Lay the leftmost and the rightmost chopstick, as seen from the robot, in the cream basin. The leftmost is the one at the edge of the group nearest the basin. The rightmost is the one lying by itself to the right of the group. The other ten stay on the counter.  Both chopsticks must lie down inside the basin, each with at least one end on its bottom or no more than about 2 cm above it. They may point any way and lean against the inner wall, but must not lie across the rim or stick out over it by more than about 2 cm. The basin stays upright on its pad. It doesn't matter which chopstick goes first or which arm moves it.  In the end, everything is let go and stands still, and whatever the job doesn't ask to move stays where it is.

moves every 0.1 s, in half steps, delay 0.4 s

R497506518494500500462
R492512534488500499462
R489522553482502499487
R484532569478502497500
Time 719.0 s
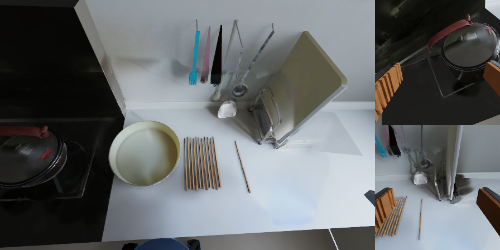C557 R594575266495536593600501504069 L348576263498564577588538471067

R479550585472500496500
R475564593470500496500
R471580593470500496500
R471590589470500496500
R470598580472498496500
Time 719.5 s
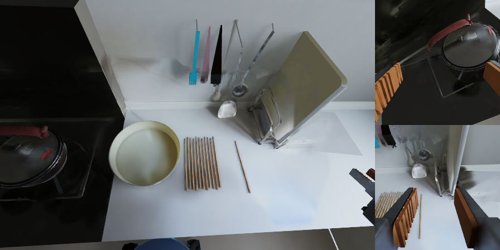C557 R591580280496548587600501504030 L348576263498564577588537471067

R468604572472498496500
R469612560474498497500
R467614552476496497500
R468620544476496499500
R466622536478496499500
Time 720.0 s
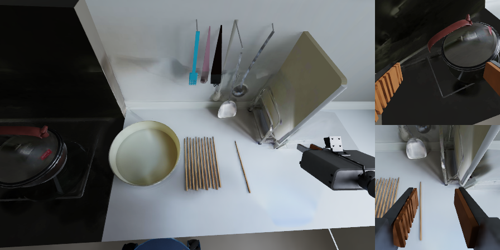C557 R584602303498569572600499504030 L348576263498564577588538471067

R467624524478496499500
R467626516478494499500
R470622506480494499500
R470618498482496501500
R476598493486498501500
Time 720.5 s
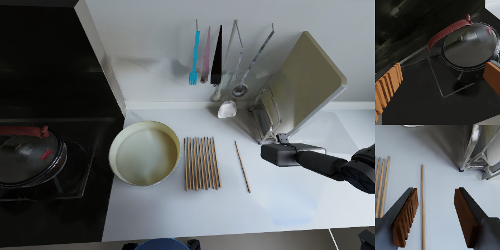C557 R574636316497584555600499507030 L348576263498564577588538471067

R482578491490498499500
R486558491492498500500
R490540491
R496524494
R498514496
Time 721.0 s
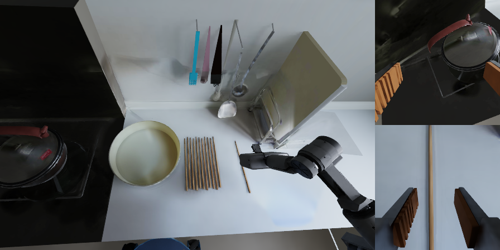C557 R569662317496590543599500510030 L348576263498564577588538471067

R498506498
hold
hold
hold
R500510496
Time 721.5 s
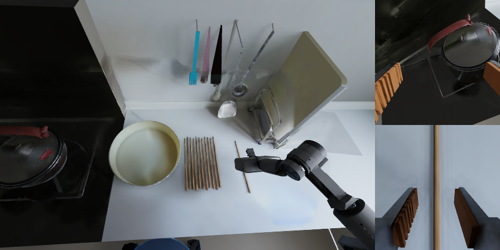C557 R567670316495591541599500511030 L348576263498564577588538471067

R502520492
R502520494
R500518498
R500512498500500500493
R500508498500500500493
R500504500500500500490
R500504500500500500492
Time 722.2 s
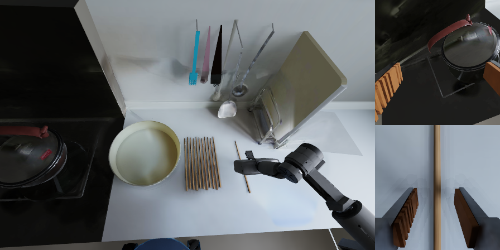C557 R567673315495591541599500511030 L348576263498564577588538471067

R498502500500500500483
R500500500500500500485
R500500500
hold
hold
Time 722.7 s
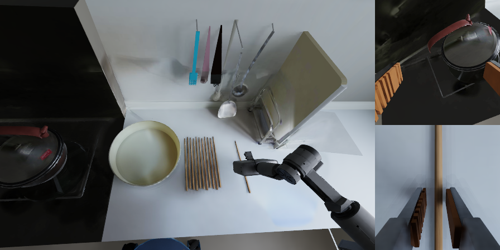C557 R566675315495591542599500512011 L348576263498564577588538471067

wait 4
R498486500
R494474500
R484454501
R476442501
R456430504500494500497
R438422503500488500497
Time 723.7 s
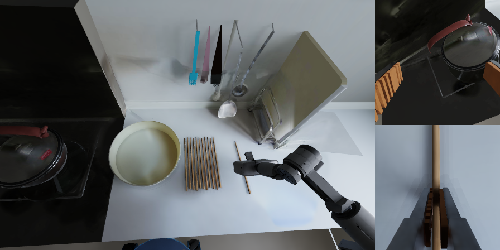C557 R567673314496591541599500511005 L348576263498564577588538471067

R416430501500486500497
R398436504502484502497
R386452504502482500497
R380464501500482500497
R376478501500480500497
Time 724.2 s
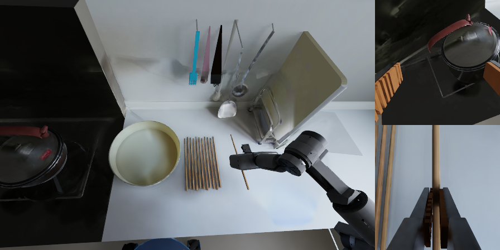C557 R556657315493591540599500516005 L348576263498564577588538471067

R376486501502480500497
R378492501502482500497
R376496501500482500497
R378502499500482500497
R378504499500482500497
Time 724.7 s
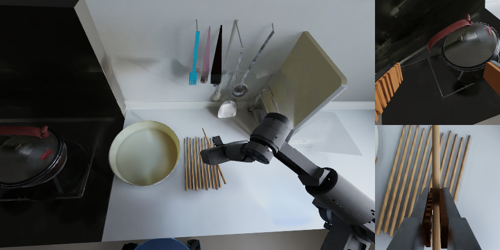C557 R523646316486591539594500533005 L348576263498564577588538471067

R376504499500482500497
R378506499500482500497
R382510498500484500496
R392512498500486500496
R412514497500488500496
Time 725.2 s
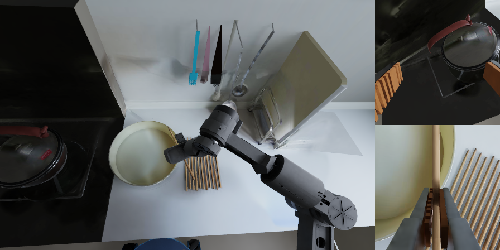C557 R494646317480591537589500546005 L348576263498564577588538471067

R428516496500492500496
R450514499
R466514498
R484508499
R494502498
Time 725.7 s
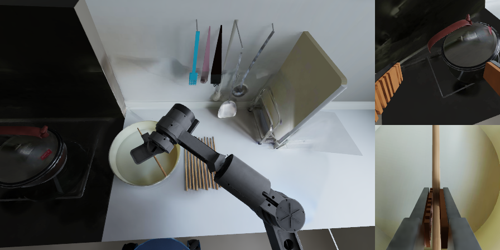C557 R467648317476591535582500557005 L348576263498564577588538471067

hold
hold
R495510510
R489520517502498500496
R489540509500496500496
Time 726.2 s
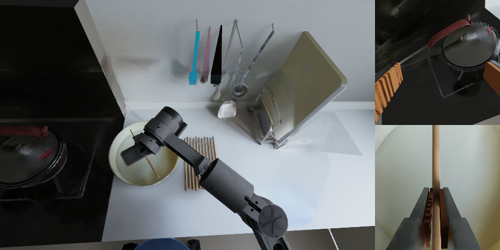C557 R461650317475591534582501558005 L348576263498564577588538471067

R496556504500494500496
R498558504
R498552500
R500538500
R500526500
R500512500500500500514
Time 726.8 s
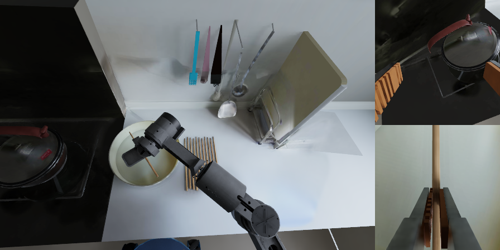C557 R458660319474590534580500561005 L348576263498564577588538471067

R500504500500500500512
R500500500500500500505
hold
hold
hold
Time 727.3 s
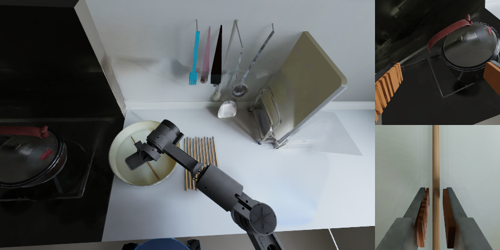C557 R458667319474591534579500561014 L348576263498564577588538471067

R504482496
R508464494
R519444491500508502500
R527430485500514502500
R556426471502524500500
R577428456502534500500
R597450449502538498500
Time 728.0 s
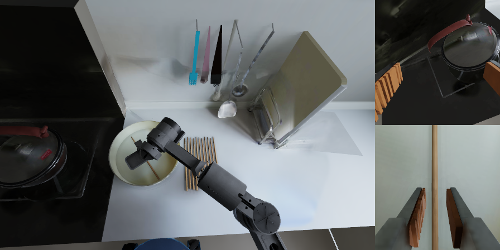C557 R460662318474591534580500560017 L348576263498564577588538471067

R607476440502538500500
R610502438502538500500
R609518440502538500500
R581556456502530498500
R551586475502524500500
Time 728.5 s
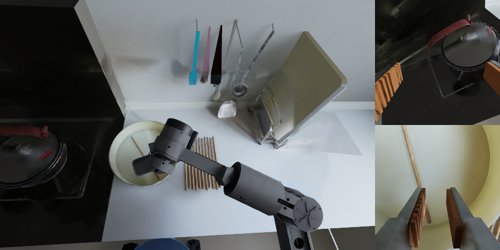C557 R478647306484590540594501535017 L348576263498564577588538471067

R527584489500512500500
R512578497
R508558500
R510540499
R508522500
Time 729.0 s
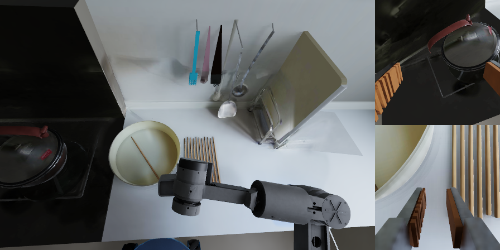C557 R499660295496590544600501507017 L348576263498564577588538471067

R506512500
R502504500
hold
hold
hold
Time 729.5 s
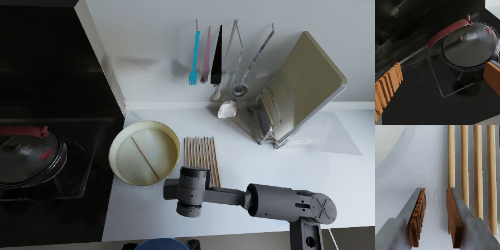C557 R501671295497590544600500506017 L348576263498564577588538471067

R502504500
R504506500
R504508498
R504512498
R502510500
R500506500
R496502500
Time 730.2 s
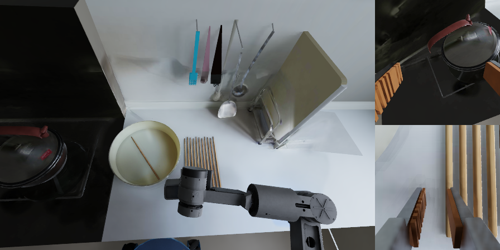C557 R502672295497590544600500506017 L348576263498564577588538471067

R494500500
R490500497
R488502499
R492494500
R498488498
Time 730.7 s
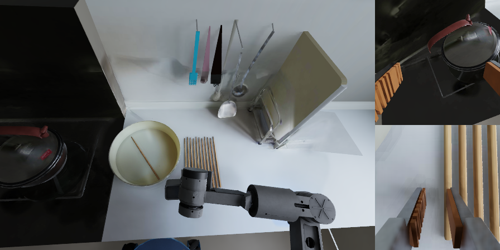C557 R502674295497589545600500506017 L348576263498564577588538471067

R506492498
R510498501
R508500500
R506502500
hold
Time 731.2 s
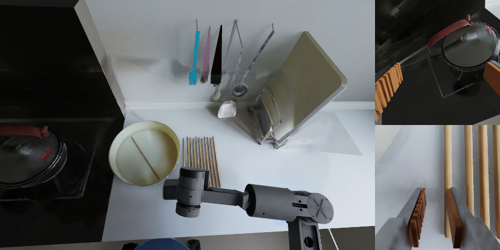C557 R501673295497590544600500506017 L348576263498564577588538471067

hold
hold
hold
R502500500
R504502498
